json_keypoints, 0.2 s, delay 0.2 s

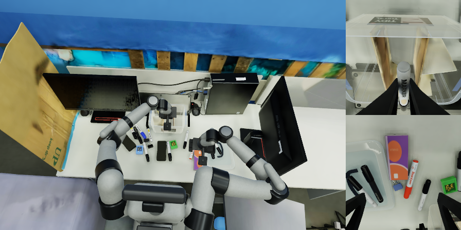R 311 -192 181, 0 1 -100, 4 100 1, 89. L 533 1 157, 23 1 -97, -4 100 0, 13. Camera -107 -45 1202, 53 1 -85, 5 -100 2
{"right": {"points": [310.4, -192.4, 300.9, 308.9, -246.2, 180.6, 312.9, -137.0, 181.3]}, "left": {"points": [505.4, -0.7, 273.3, 532.3, 16.8, 156.5, 533.7, -15.8, 156.5]}}

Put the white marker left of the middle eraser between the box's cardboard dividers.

{"left": {"points": [511.7, -9.0, 252.0, 534.1, 5.8, 134.2, 535.6, -22.8, 134.3]}}
